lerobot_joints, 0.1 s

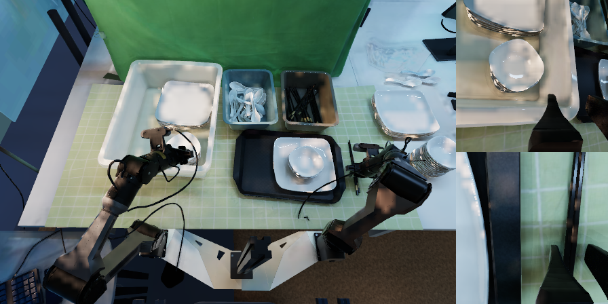R joints -37 99 -49 12 39 -43, 260 -459 22, 15 1 -99, -5 -100 -1, 35. L joints -21 51 -48 -5 50 -24, 231 197 228, 60 -30 -74, -4 -94 34, 39. Camera -136 46 925, 47 1 -88, 2 -100 0
{"right_j1.pos": -36.7, "right_j2.pos": 98.7, "right_j3.pos": -49.5, "right_j4.pos": 12.4, "right_j5.pos": 39.0, "right_j6.pos": -43.0, "right_grip.pos": 35, "left_j1.pos": -20.8, "left_j2.pos": 50.6, "left_j3.pos": -48.2, "left_j4.pos": -5.0, "left_j5.pos": 49.8, "left_j6.pos": -23.5, "left_grip.pos": 39}

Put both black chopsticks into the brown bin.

{"right_j1.pos": -36.6, "right_j2.pos": 100.2, "right_j3.pos": -48.4, "right_j4.pos": 12.9, "right_j5.pos": 36.3, "right_j6.pos": -44.0, "right_grip.pos": 34, "left_j1.pos": -20.8, "left_j2.pos": 50.6, "left_j3.pos": -48.2, "left_j4.pos": -5.0, "left_j5.pos": 49.8, "left_j6.pos": -23.5, "left_grip.pos": 40}
